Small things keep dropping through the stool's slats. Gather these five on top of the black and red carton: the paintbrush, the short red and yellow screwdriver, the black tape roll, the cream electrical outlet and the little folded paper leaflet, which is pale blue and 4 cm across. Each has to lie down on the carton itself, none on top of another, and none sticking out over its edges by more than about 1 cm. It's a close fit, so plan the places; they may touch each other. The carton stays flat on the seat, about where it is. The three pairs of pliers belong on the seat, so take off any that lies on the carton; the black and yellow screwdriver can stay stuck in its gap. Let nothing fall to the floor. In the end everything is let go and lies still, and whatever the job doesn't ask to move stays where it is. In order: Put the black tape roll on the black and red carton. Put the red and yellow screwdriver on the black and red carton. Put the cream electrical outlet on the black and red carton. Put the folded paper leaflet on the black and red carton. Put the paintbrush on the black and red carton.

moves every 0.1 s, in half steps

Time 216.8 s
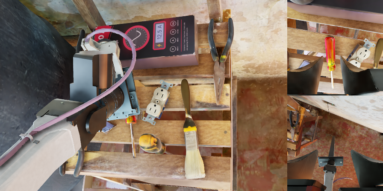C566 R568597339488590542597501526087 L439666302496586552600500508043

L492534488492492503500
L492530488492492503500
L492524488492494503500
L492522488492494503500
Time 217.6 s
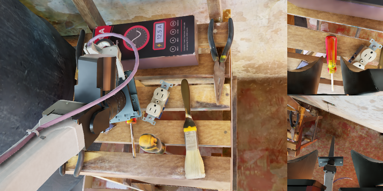C566 R568597339488590542597501526087 L439670301494587549599501510043

L499504497
L499504497
hold
hold
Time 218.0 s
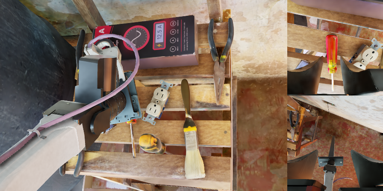C566 R568597339488590542597501526087 L438670300494587549599501511043

hold
hold
L499498502500500500460
L500500500500500500460
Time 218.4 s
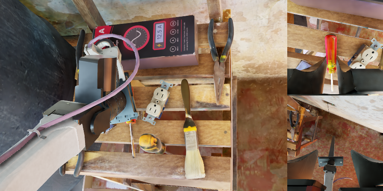C566 R568597339488590542597501526087 L438670300494587549599501511023

L500500500500500500478
L500498500500500500478
L500498500500500500478
L499476502
L499454502
L504438506502516501490
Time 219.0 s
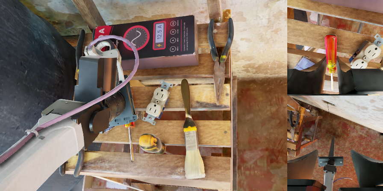C566 R568597339488590542597501526087 L438670297493590544599503510023

L510426522510532498490
L519416541515546496490
L525416544516554494490
L528422545513558495490
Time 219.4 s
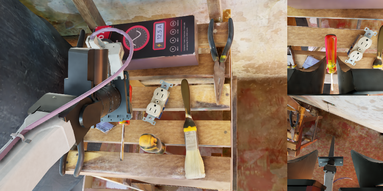C566 R568597339488590542597501526087 L439663298501590544600503492023

L535426544511560494490
L540430548511560494490
L542438549511560494490
L543452547509560495490
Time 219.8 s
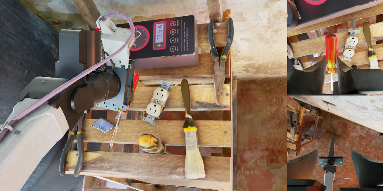C566 R568597339488590542597501526087 L443656304514589543594502467023

L543458545507562494490
L547458547508562492490
L549456548510562493490
L551458549510562493490
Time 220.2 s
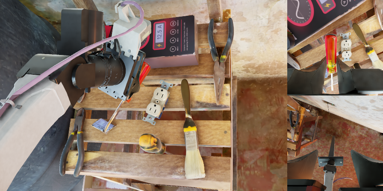C566 R568597339488590542597501526087 L448653309525590537582500443023

L551460549510562493490
L553462547510562491490
L556462546510564491490
L559462545510564491490
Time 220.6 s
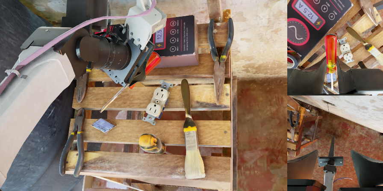C566 R568597339488590542597501526087 L453651314534590527565498424023

L558462547511564490490
L558464547511564490490
L559464545511564490490
L558466543512560488490
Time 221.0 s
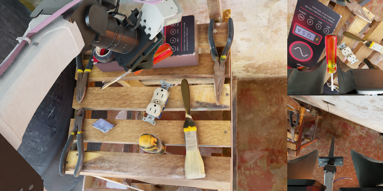C566 R568597339488590542597501526087 L458650320541590516542497409023

L552468540512554488490
L548468534510548487490
L539472526509534489490
L536476522510528487490
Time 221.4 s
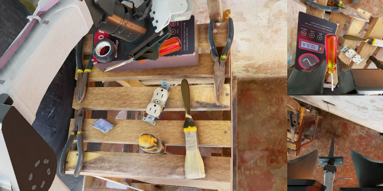C566 R568597339488590542597501526087 L462649324545589508524497403023

L535478520507526488490
L537480521507526490490
L537482521507526490490
L537482521507526490490
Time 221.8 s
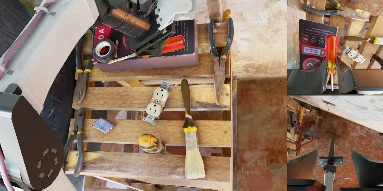C566 R568597339488590542597501526087 L464649326545589504515497401023

L533480519507522488490
L530480515507516488490
L526478509505512489490
L525476509505510489490
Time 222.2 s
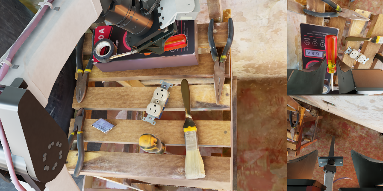C566 R568597339488590542597501526087 L465649327546589503510498401023

L523478508505508489490
L524480506505508489490
L520482504504506491490
L514488504501504494490
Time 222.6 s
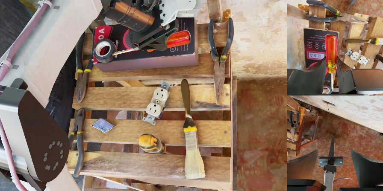C566 R568597339488590542597501526087 L468647328549587503507499400023

L506492501
hold
hold
hold
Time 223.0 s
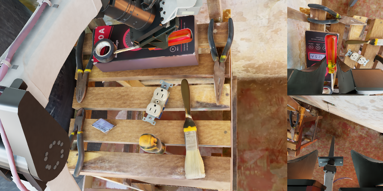C566 R568597339488590542597501526087 L468646328550586503507499400023

L498504499
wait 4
L497514501
L497524501
L496532500
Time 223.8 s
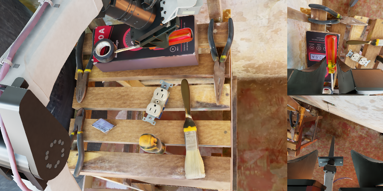C566 R568597339488590542597501526087 L469647329551586504507500400023

L495536496
L493538490
L492538492
L492536492
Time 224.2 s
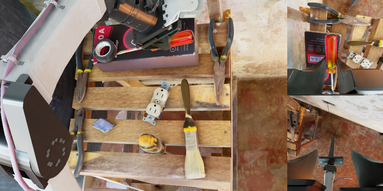C566 R568597339488590542597501526087 L469650329551586504507500400023

L492536492
L493532490497500501490
L493526490
L493520490
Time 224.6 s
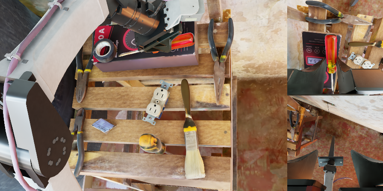C566 R568597339488590542597501526087 L469653329551586503507500400023

L492514492
L492514492
L492514492
L496510494
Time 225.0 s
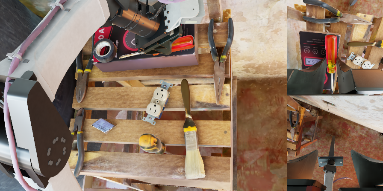C566 R568597339488590542597501526087 L468654328550586502506499400023

L497504497
hold
hold
hold
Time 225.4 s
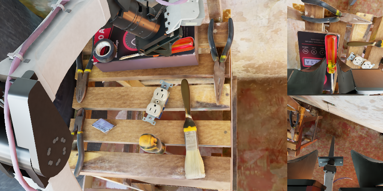C566 R568597339488590542597501526087 L468655328550586502506499400023

hold
L500498500500500500514
L500498500500500500512
L500498500500500500511
hold
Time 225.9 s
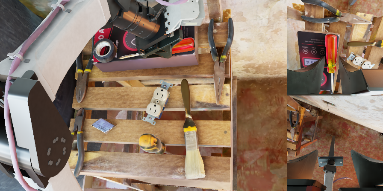C566 R568597339488590542597501526087 L468655328550586502506499400034

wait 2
L500484500
L500470500
L500444504
L503418514505500498500
L502420510510486498500
